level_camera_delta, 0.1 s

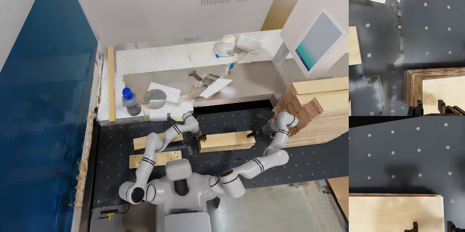R 508 1147 471, -21 97 12, 98 20 10, 51. L 157 1146 445, 29 96 2, 95 -29 7, 32. Camera 1288, -2 87 49, 100 2 0

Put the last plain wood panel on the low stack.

R492485502500500499498 L493485500500500500499
